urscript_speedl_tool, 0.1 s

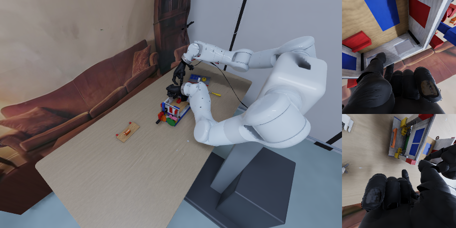R 68 689 917, -7 53 -85, 57 -68 -47, 43, tips 1 -124 193, 2 -174 196, -6 -136 119, 4 -135 105, 26 -135 103. L 6 735 821, -1 93 35, -90 -16 40, 18, tips 20 139 188, 21 167 185, -2 143 106, 14 142 90, 40 133 86. Camera 843, 0 75 67, 100 0 0

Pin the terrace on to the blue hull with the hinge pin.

speedl(in_tool([0.161, 0.030, -0.016, 0.43, -0.60, 0.07]), a=5) # right
rq_move(169) # right
set_thumb([0.023, -0.023, -0.012]) # right
set_index([0.014, 0.029, -0.016]) # right
set_middle([0.000, 0.000, 0.000]) # right
set_ring([0.000, 0.000, 0.000]) # right
set_little([0.000, 0.000, 0.000]) # right
speedl(in_tool([0.001, 0.013, -0.146, 0.00, 0.00, 0.00]), a=5) # left
rq_move(197) # left
set_thumb([0.000, 0.000, 0.000]) # left
set_index([0.000, 0.000, 0.000]) # left
set_middle([0.000, 0.000, 0.000]) # left
set_ring([0.000, 0.000, 0.000]) # left
set_little([0.000, 0.000, 0.000]) # left
